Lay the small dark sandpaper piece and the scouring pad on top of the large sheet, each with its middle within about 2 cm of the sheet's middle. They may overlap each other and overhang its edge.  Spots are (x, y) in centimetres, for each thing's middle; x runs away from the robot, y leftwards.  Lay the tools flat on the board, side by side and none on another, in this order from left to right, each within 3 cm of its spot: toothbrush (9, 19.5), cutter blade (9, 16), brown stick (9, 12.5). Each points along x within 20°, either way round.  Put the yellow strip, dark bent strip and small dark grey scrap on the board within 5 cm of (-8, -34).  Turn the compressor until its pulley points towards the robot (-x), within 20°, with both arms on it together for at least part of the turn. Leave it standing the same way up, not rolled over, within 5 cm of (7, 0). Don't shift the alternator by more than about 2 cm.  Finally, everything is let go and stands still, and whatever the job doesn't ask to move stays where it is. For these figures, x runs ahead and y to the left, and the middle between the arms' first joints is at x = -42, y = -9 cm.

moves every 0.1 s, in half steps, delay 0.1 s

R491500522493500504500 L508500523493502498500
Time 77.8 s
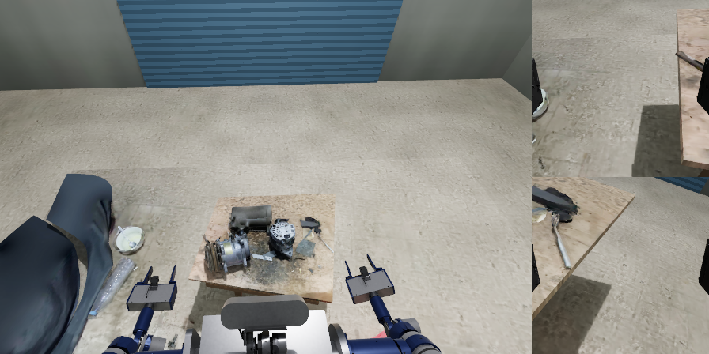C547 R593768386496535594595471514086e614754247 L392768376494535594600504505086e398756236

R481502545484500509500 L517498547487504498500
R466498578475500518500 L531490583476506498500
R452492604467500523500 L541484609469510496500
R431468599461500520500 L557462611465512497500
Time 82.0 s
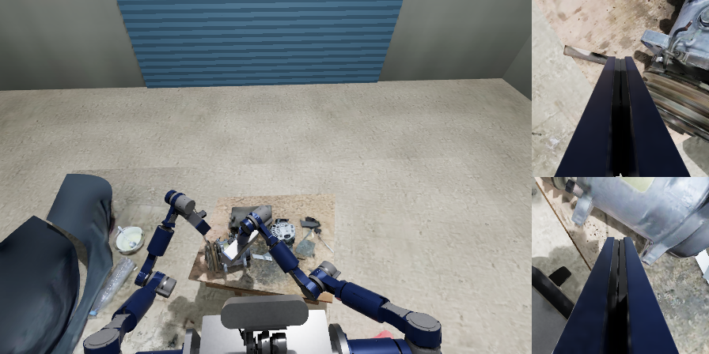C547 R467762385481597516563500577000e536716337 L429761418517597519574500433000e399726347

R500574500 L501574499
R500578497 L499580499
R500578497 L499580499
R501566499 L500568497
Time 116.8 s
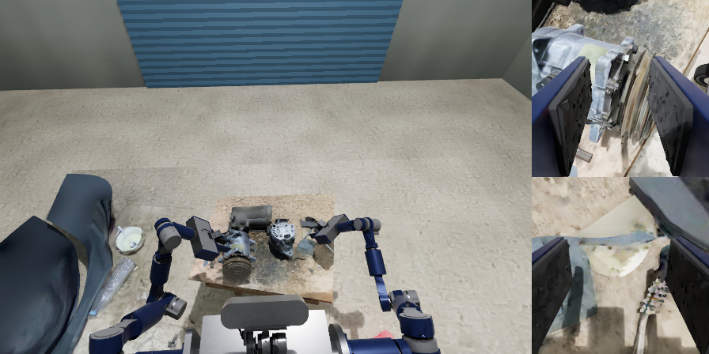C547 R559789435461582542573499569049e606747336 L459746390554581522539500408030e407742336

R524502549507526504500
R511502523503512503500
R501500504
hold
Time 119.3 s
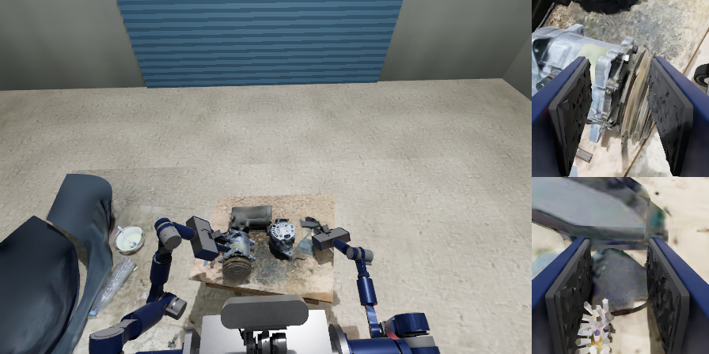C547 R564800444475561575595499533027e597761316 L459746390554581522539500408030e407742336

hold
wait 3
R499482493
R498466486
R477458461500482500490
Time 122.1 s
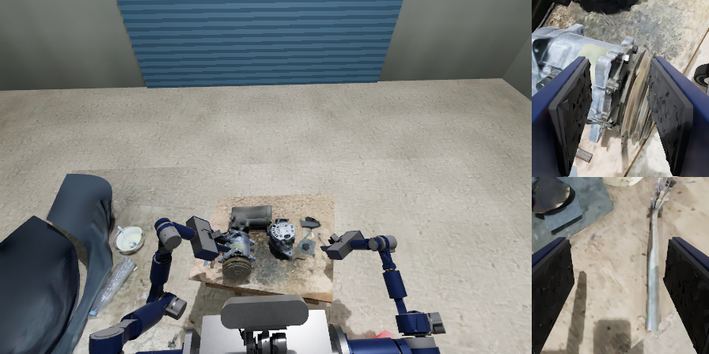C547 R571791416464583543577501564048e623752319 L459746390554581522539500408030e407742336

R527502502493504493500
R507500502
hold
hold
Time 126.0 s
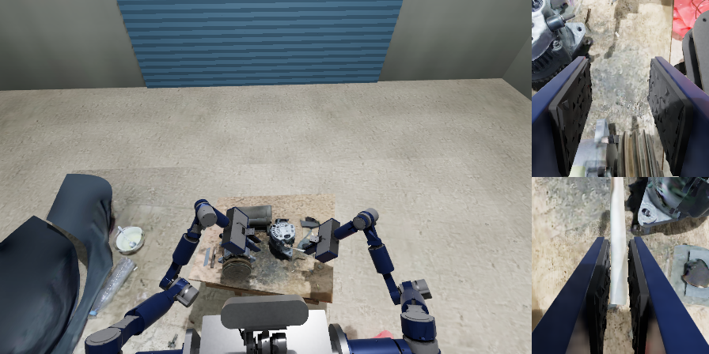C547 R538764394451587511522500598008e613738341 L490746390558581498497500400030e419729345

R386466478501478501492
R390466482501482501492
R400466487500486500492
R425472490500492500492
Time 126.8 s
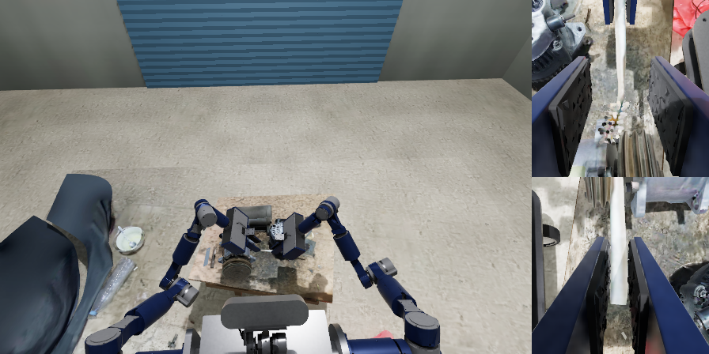C547 R506753389450586502504500600008e588730352 L490746390558581498497500400030e419729345

hold
L510518499
L520534498500496500500
L523536498
L523534498
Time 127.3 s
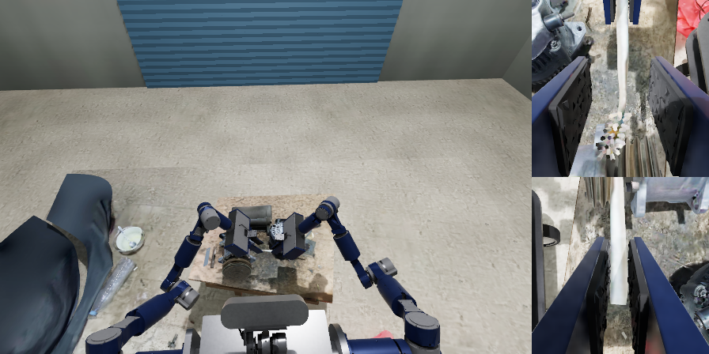C547 R506753389450586502504500600008e588730352 L493750390558581500498501400030e420731343

L513520499
L501506499
hold
hold
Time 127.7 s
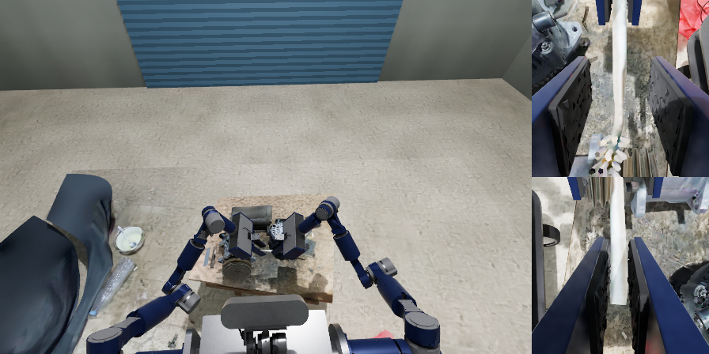C547 R506753389450586502504500600008e588730352 L495753389558581499498500400030e421733342

hold
L500500500500500500470
L501500501500500500470
L500500500497500500488
L500498500497500500488
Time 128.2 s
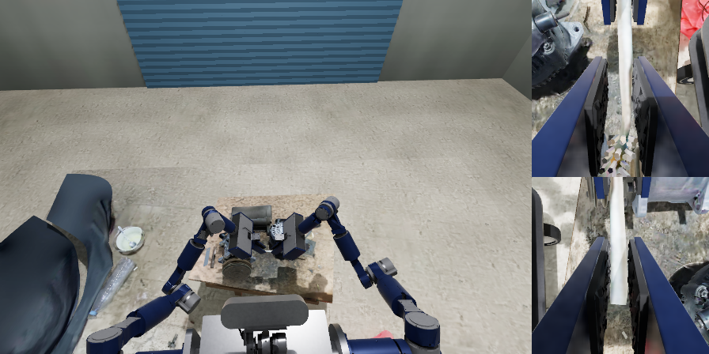C547 R506753388450587502504500600008e588730352 L495753389558581499498501400012e421733342

L500500500500500500489
hold
hold
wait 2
R500500500500500500522 L497500500
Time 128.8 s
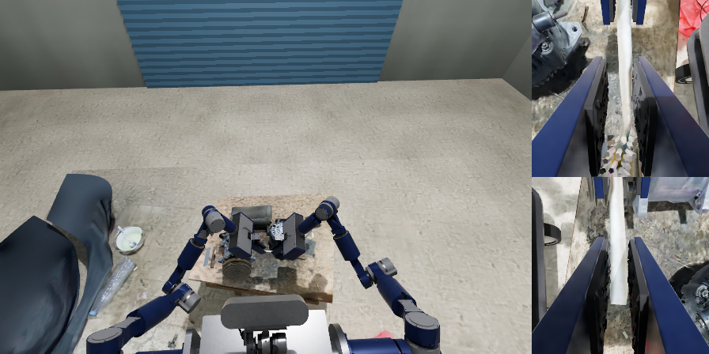C547 R506753388450587502504500600008e588730352 L495753389558582499497500400012e421733342

R500500500500500500522 L496498501
R518496499500498500511 L472500502500498500490
R538492500 L448502502
R556524510500500497500 L416502510500476500490
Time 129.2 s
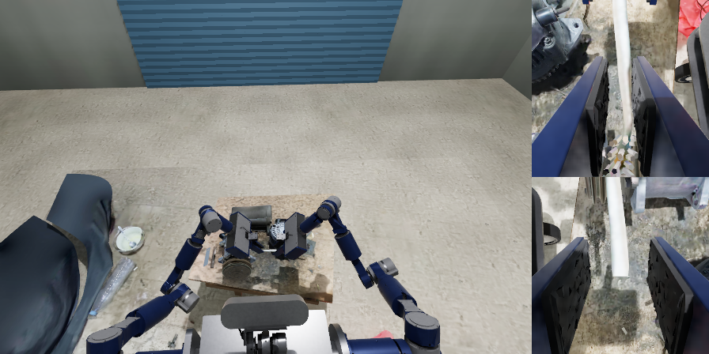C547 R509753389450587502505500600029e590731352 L491753390558581499499500400011e418734341

R567554522500498494500 L389504516500456500490
R565576529500498492500 L378506518501446501490
R560590535500498492500 L376510520499438501490
R560594535499498490500 L379518520500436500490
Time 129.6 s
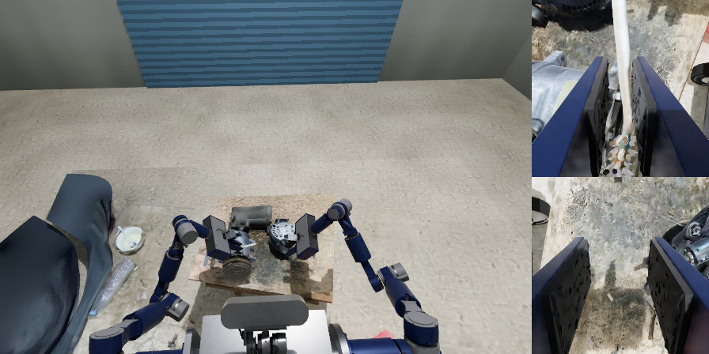C547 R522764394454589502503499600029e598734349 L468753393555581519533500406011e409743335

R560594535499500490500 L379534523500434503490
R554588532499500490500 L387554523500432503490
R551580529499498493500 L395568522499432501490
R539558521499498496500 L409586519499432501490
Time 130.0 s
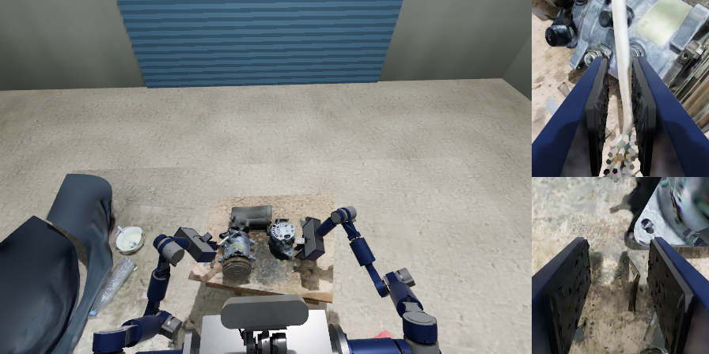C547 R534784401460592501501499600029e603737346 L442761398538582543576499435011e403754322

R525538512499500496500 L420598520499434501490
R511518506 L427608516499438501490
L434608518499440501490
L451602512499456501490
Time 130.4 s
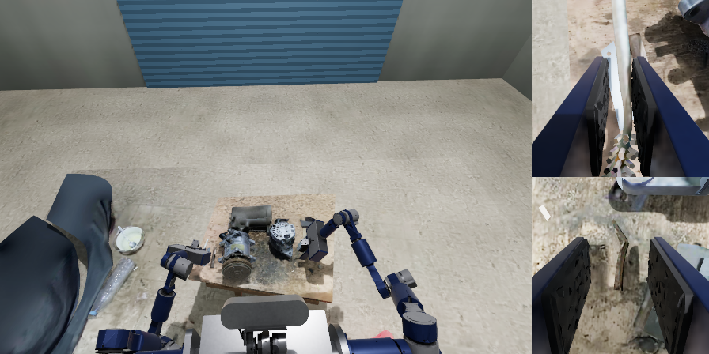C547 R539791404462593500502500600029e604737345 L425782403512582556598499480011e405763306

L470594506500474503490
L486566502499488501490
L497542497
L500518500
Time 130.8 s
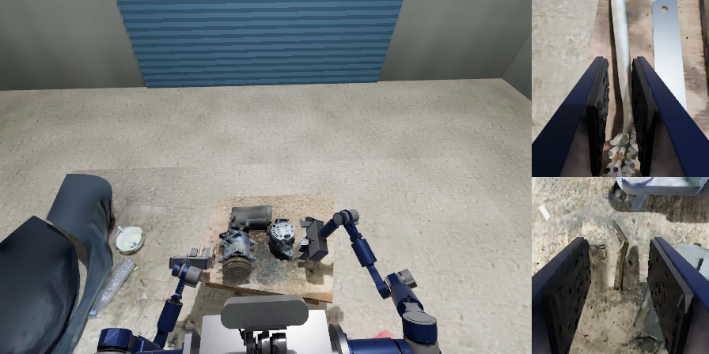C547 R539791404462593500501500600029e604737345 L419799404502583556600500497011e409765297

L500504500
hold
hold
R493522501 L500500500501500501514
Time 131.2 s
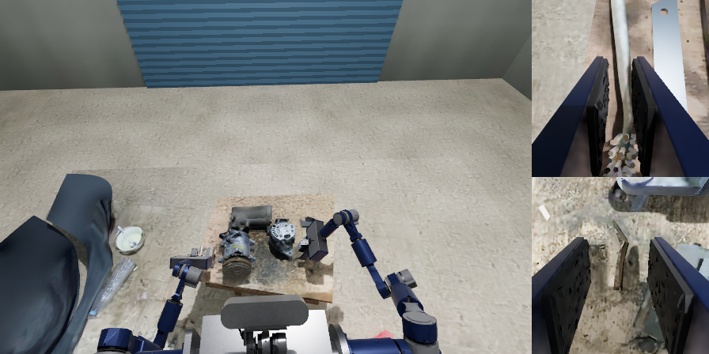C547 R539791404462593500501500600029e604737345 L420800404502583556600500497011e409766297

R487542501500498500500 L500500500501500501512
R486542500 L500478500500500500507
R487530501 L500456500
R492520500 L514426500497502500500
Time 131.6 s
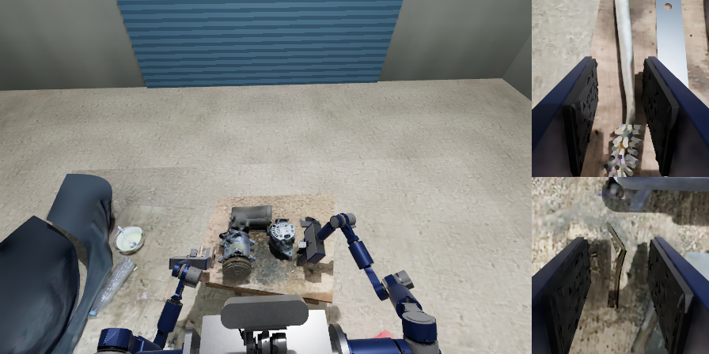C547 R537798404462593500501500600029e602739344 L419798404501583556600500498023e410765298

R496512498 L525402501494502500500
R497510500 L538390503492500500500
R499510499 L549386503490500501500
R500506500 L548388505490502501500
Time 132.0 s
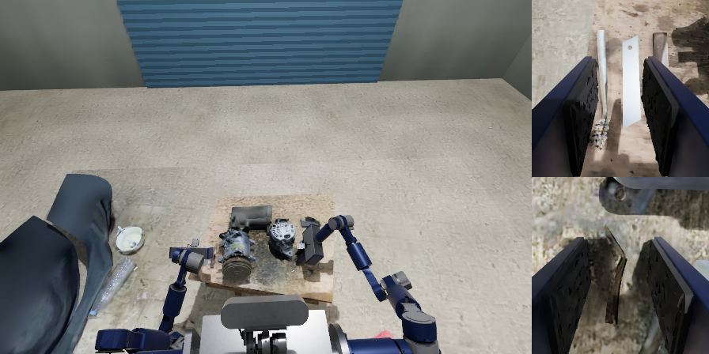C547 R536801404462593500501500600029e601740344 L425777404502586551600500497023e416759312

L545394507492502500500
L534422504
L523448504497500500500
L511476500
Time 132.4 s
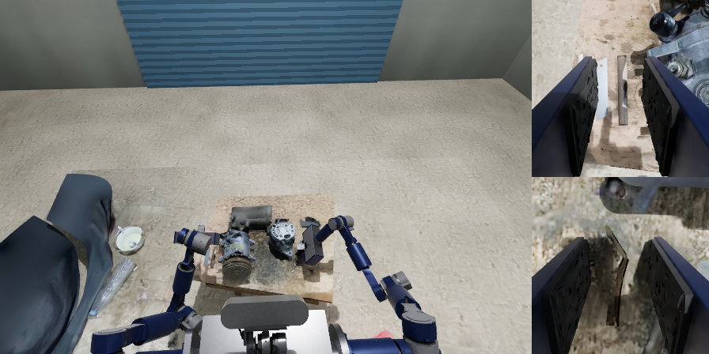C547 R536801404462593500501500600029e601740344 L434758404502589546600500496023e424747328

L503492500
hold
hold
hold
R500502500501500499470 L500500500500500500540
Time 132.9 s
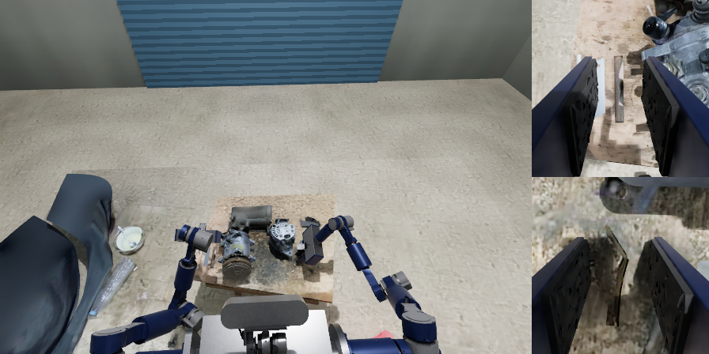C547 R536801404462593500501500600029e601740344 L435756405502589546600500496023e426745330

R500502500501500499470 L500500500500500500540
R500500497500500500491 L500500500500500500524
R501500499500500500491 L500500500500500500507
R500502500500500500491
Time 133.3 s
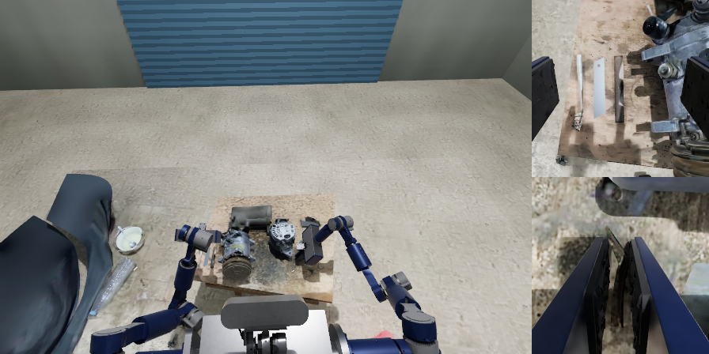C547 R535801405462593501500499600009e601740344 L435756405502589546600500496068e426745330

hold
hold
R517488495500504500491
R533474491500508500491
R536474472499532501491
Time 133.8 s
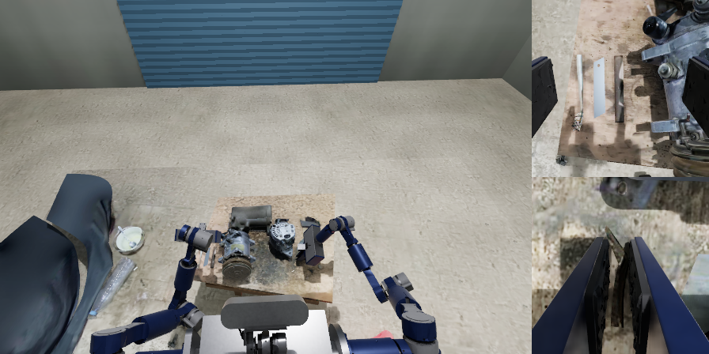C547 R538800404463593502502499600009e603741342 L435756405502589546600500496069e426745330

R534478454499556501491
R526488443500566500491
R518498437501572499491
R518504437499574499491
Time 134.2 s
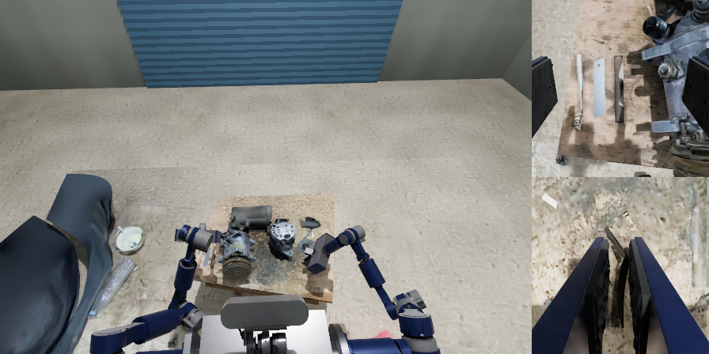C547 R543795394466592517545500589009e611749330 L435756405502589546600500496069e426745330

R513500438500574500491
R515500440500574500491
R512500437500572500491
R512510445499562499491
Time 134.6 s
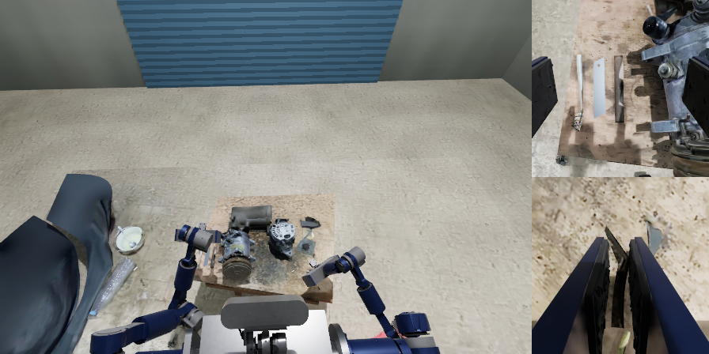C547 R547795381481593533586500550009e608759314 L435756405502589546600500496069e426745330

R510518452499552501491
R505524473500528500491
R500530492500506500491
R500518497
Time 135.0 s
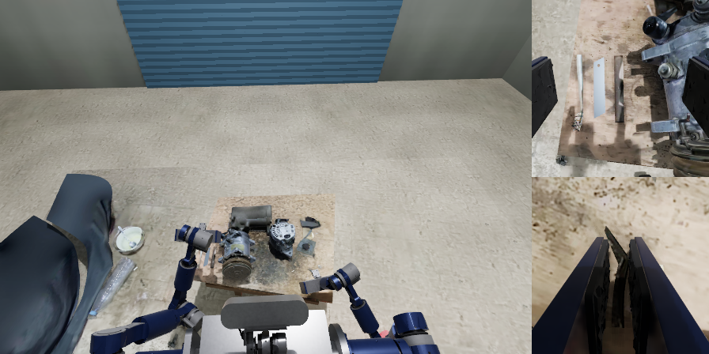C547 R549799373491593537597500522009e601764304 L435756405502589546600500496069e426745330

R500506497
R500500500
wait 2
R500500500500500500514
R500500500500500500513
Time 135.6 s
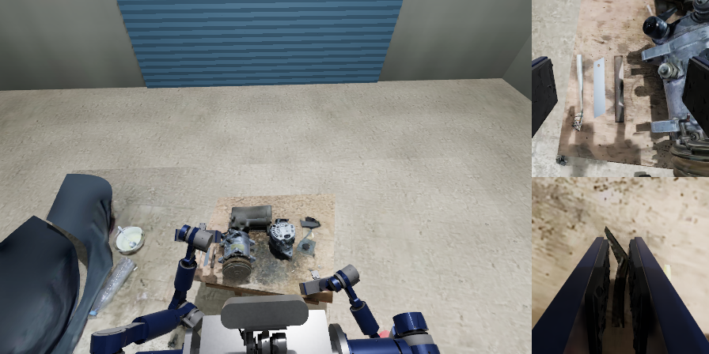C547 R548801373491593536598501522011e601764303 L435756405502589546600500496069e426745330

R501480501499500499507
R501460504499498499500
R502458528483478491500
R504462551467460485500
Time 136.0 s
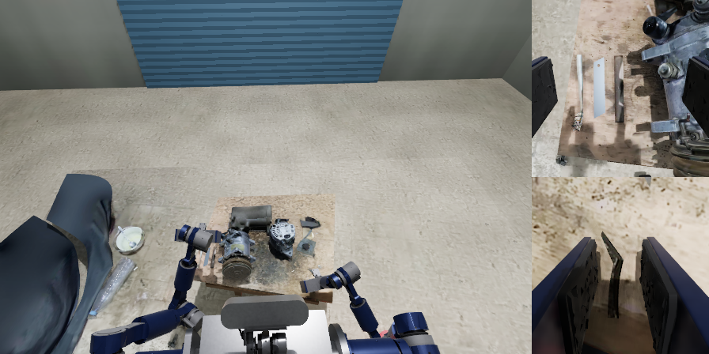C547 R549797374492594533597499526022e599762309 L435756405502589546600500496069e426745330

R503474565464456485500
R505494561462456483500
R504496548474468486500
R503498530483480491500
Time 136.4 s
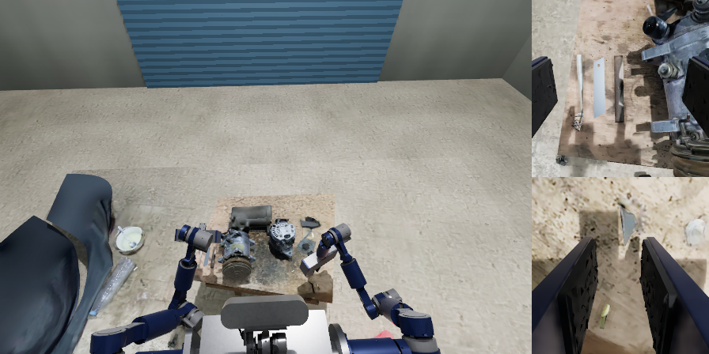C547 R551793386498600506583498555022e594750334 L435756405502589546600500496069e426745330

R501498516492490497500
hold
hold
hold
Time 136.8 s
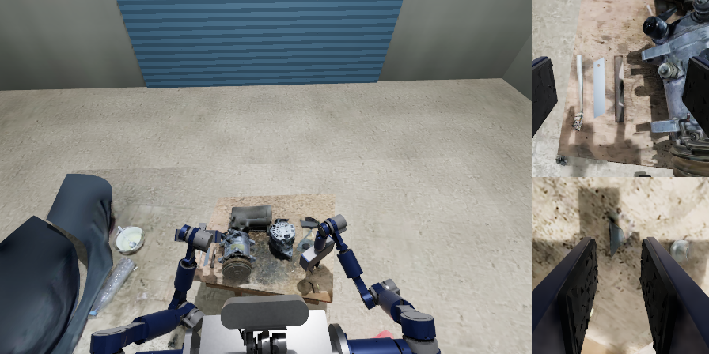C547 R551793389501600500579500561022e592745339 L435756405502589546600500496069e426745330

hold
R499520499
R497540497
R497538497
R501530499
R501520499
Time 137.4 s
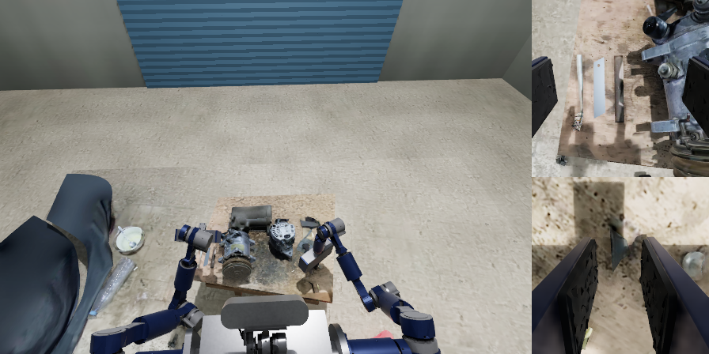C547 R550799389500600500579500561022e592747338 L435756405502589546600500496069e426745330

R500514500
R500512500
R500512500
R500506500
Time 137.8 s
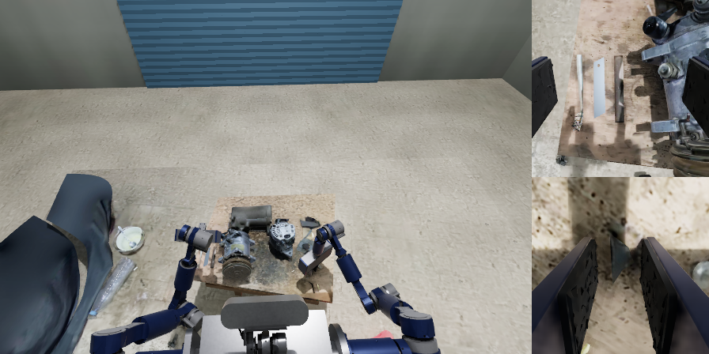C547 R550802389500600500579500561022e592748336 L435756405502589546600500496069e426745330

hold
hold
hold
R500500500500500500478
R500500500500500500478
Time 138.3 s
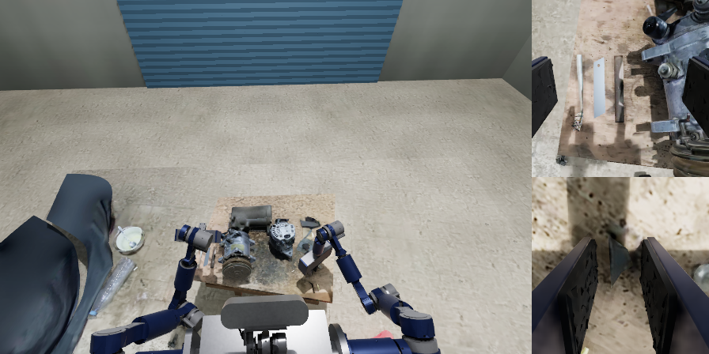C547 R550802389500600500580500561016e592748336 L435756405502589546600500496069e426745330

R499500499500500500491
R499500499500500500491
R500500500500500500491
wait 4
R515498481
R530496461
R550490439500516500491
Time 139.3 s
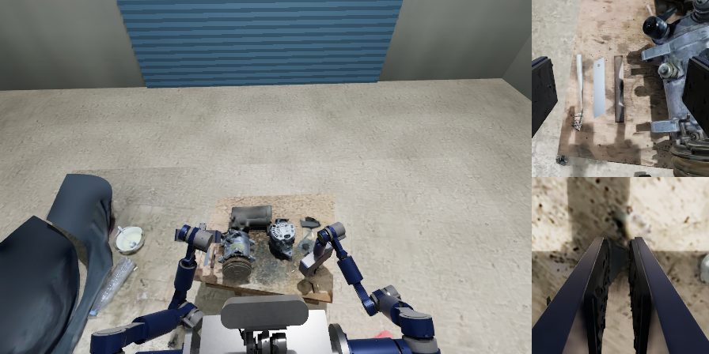C547 R552802386500600500579500561009e594750334 L435756405502589546600500496069e426745330

R563480424500534500491
R552484441500546500491
R535490464500556500491
R519510482500536500491
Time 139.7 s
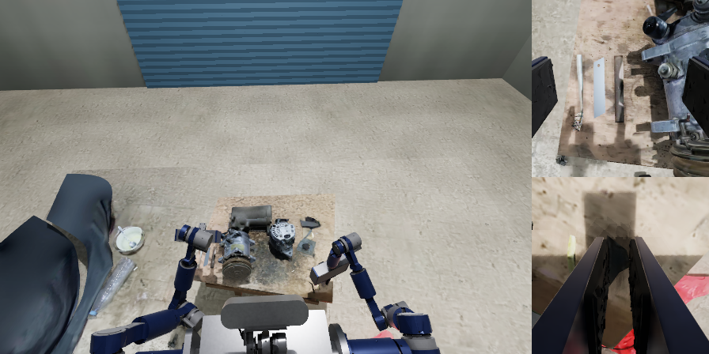C547 R563799373500600500593500536009e601756324 L435756405502589546600500496069e426745330

R507526493501512499491
R503518497
R503504500
hold
